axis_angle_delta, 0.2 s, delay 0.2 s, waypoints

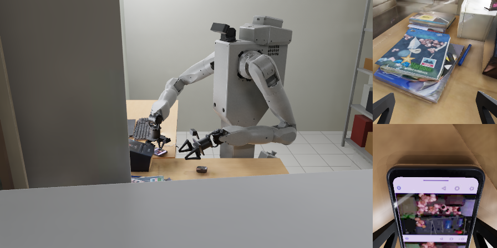R 507 -105 14, 0 0 -100, 84 54 0, 80. L 453 254 141, 94 2 -33, 1 -100 -2, 89. Camera 961 1703 867, -32 -88 -34, -94 34 0

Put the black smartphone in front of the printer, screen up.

right position: -4.4 3.2 0.3; rotation: 0.44 0.14 -0.89 1.0; gripper: 4.0
left position: 0.0 0.0 -0.3
